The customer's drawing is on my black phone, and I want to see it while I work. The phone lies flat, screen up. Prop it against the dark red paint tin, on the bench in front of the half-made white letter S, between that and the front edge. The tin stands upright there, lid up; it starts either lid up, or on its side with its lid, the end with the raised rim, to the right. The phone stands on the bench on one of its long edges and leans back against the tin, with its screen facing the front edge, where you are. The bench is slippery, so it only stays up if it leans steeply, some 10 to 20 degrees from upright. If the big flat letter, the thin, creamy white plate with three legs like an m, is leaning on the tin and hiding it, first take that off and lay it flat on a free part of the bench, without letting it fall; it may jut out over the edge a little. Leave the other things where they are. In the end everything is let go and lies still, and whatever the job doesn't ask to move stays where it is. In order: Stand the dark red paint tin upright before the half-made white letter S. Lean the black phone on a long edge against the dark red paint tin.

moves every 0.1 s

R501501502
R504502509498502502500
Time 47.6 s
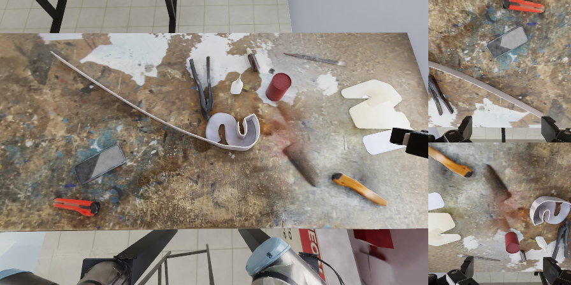C575 R581564273498588547400499499088 L403561273500588547400501498088

R508505519496504504500
R513510533493506506500
R517517548490509508500
R518527564487511510500
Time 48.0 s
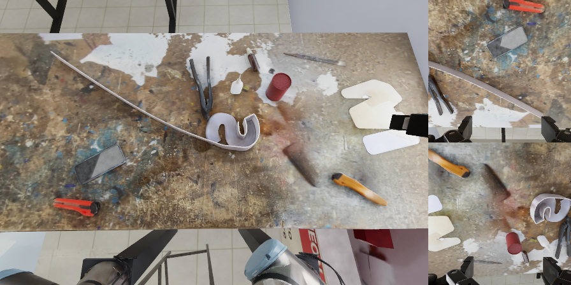C575 R583566280496590543400494504088 L403561273500588547400501498088

R516539579484513510500
R511553593482515510500
R504568603480517508500
R500557582485513505500
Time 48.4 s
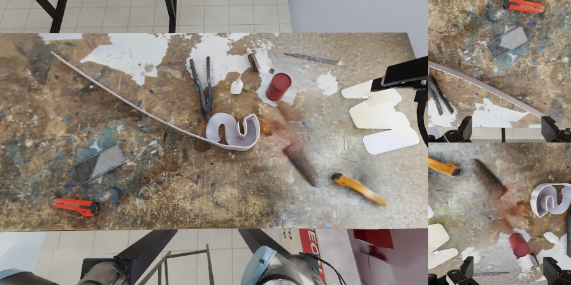C575 R587575297493594532402487515088 L403561273500588547400501498088

R491568586484514504500
R482580589484514502500
R472596594483515501500
R475580575486512500500
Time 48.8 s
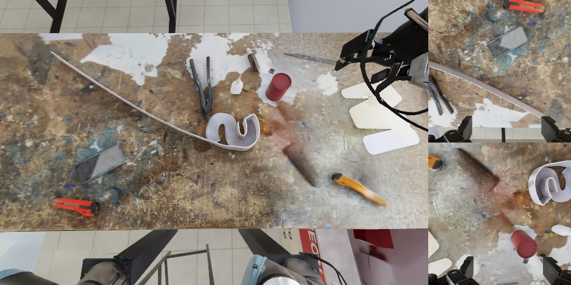C575 R584595321493598518405488530088 L403561273500588547400501498088

R467589573487512498500
R461593567487512497500
R456599564488512496500
R454598558489511496500
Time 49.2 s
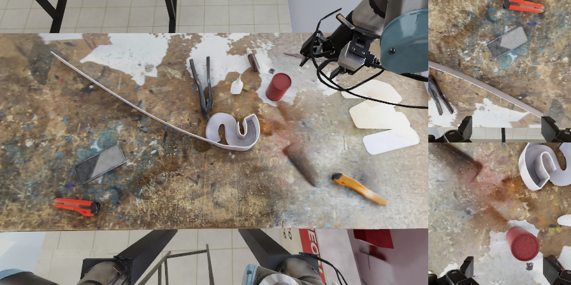C575 R575616338496600508409493541088 L403561273500588547400501498088

R457588547490509496500
R466568534493507496500
R477545521495505497500
R486527512497503498500
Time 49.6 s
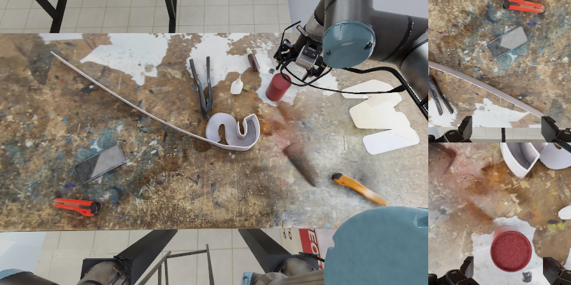C575 R567634347499600501412499547088 L403561273500588547400501498088

R492514506
R496507503
R498503502
R499501501
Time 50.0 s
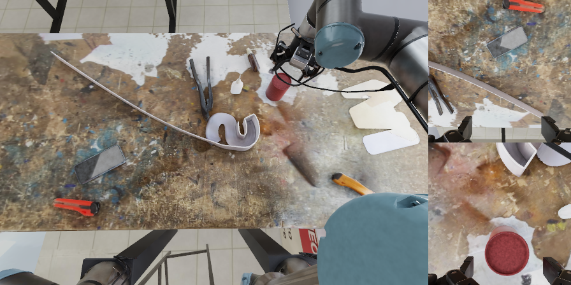C575 R565636348500600500412500548088 L403561273500588547400501498088

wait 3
L500503501500501501500
L501511505498503502500
L502523511496507504500
L503538518494512507500
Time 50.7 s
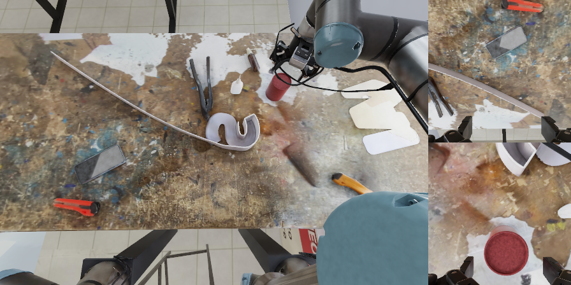C575 R565636348500600500412500548088 L403564274500589546400499501088

L504555524491518509500
L504571527489523511500
L503586528487527513500
L501598526485531513500
